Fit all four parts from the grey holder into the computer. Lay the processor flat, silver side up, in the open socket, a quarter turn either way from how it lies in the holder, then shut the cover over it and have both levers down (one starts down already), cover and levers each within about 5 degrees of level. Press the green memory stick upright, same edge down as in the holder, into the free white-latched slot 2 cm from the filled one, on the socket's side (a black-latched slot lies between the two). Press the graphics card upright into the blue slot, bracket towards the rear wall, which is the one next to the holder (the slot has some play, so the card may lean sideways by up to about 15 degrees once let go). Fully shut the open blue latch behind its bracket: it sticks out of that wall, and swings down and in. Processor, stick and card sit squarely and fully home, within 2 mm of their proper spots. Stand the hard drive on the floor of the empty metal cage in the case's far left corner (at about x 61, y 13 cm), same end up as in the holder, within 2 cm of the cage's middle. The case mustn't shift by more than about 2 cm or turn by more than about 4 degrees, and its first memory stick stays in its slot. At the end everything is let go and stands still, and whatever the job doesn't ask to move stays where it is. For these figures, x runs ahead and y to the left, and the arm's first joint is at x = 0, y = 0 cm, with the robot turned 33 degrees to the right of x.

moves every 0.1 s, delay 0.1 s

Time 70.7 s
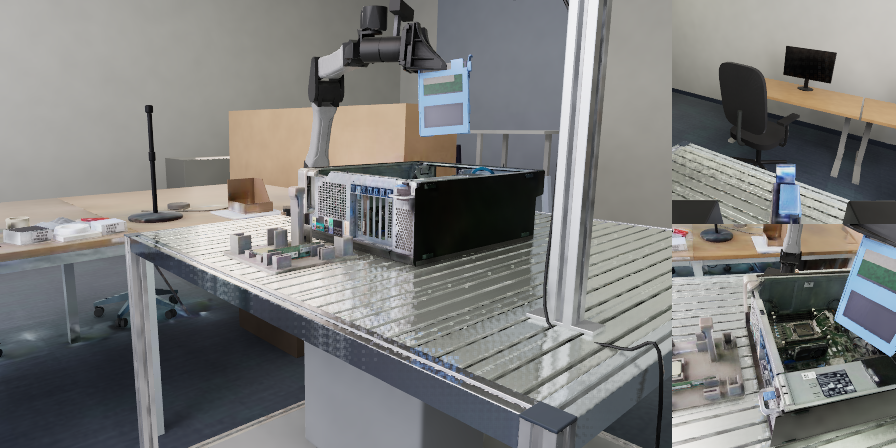C511 R562469545590504456457490411019

R552528525499466502490
R548530527499466502490
R546531528499467501490
R544534531499467501490
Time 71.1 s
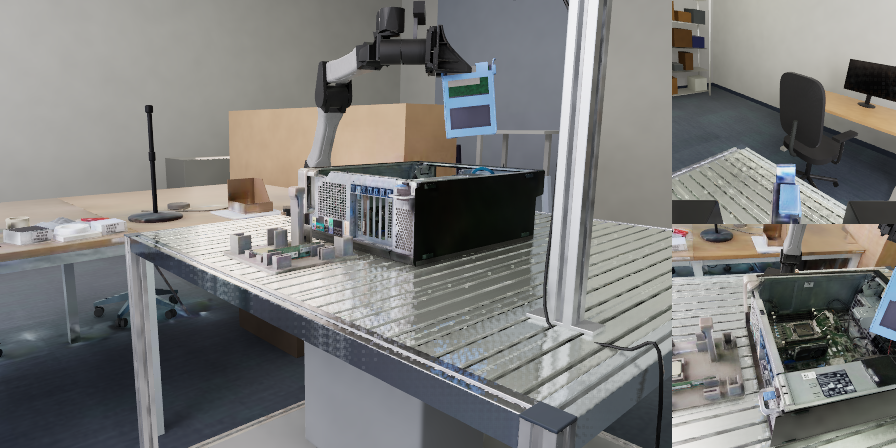C511 R576470552599502483483488402019

R543536532499467501490
R540538532499468501490
R535539530499470501490
R527538524500475502490
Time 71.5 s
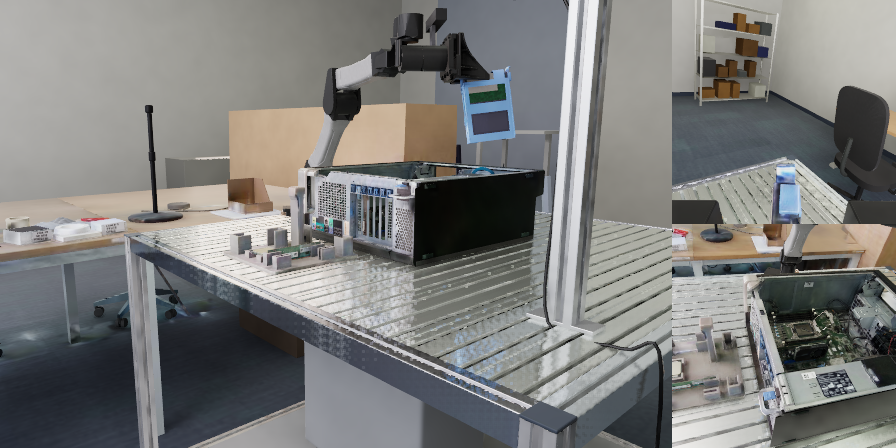C511 R587474561599500511511485402019

R522537520500479502490
R518536516500483502490
R516536513500485501490
R515535510500487501490
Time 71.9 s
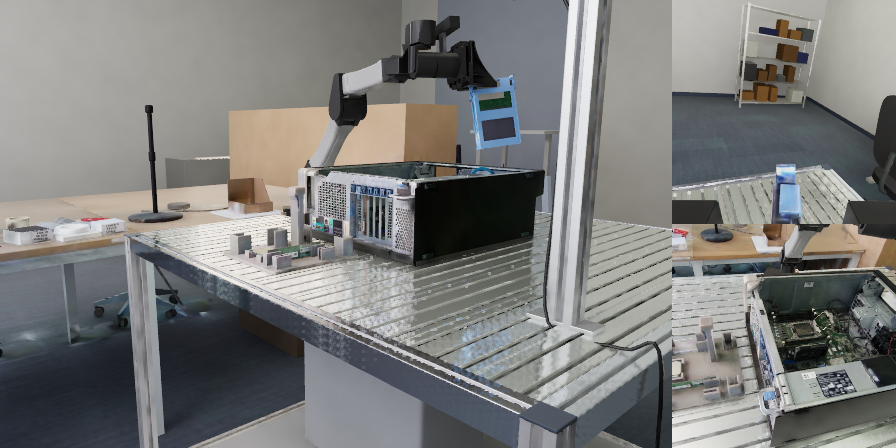C511 R592477567596500527527484405019

R514537508502488502490
R514540507504489504490
R514542505504490504490
R515540505504490504490
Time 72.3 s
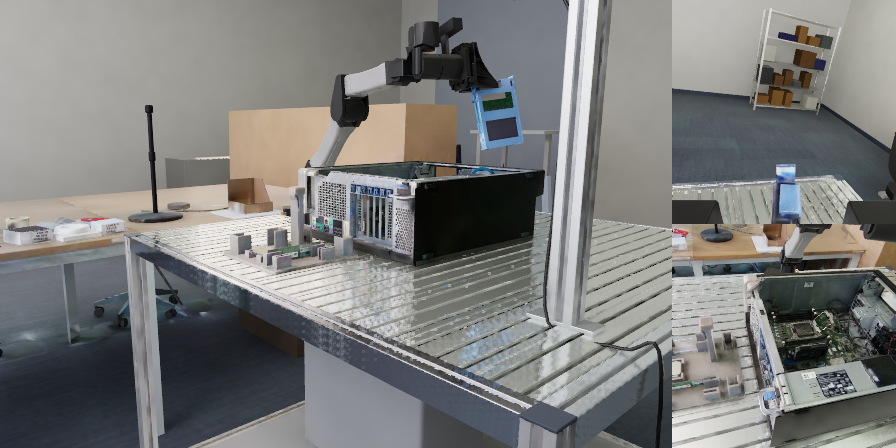C511 R594478570594500535534481408019

R514537505503491503490
R512533503502492502490
R510530502501493502490
R509530501502494502490
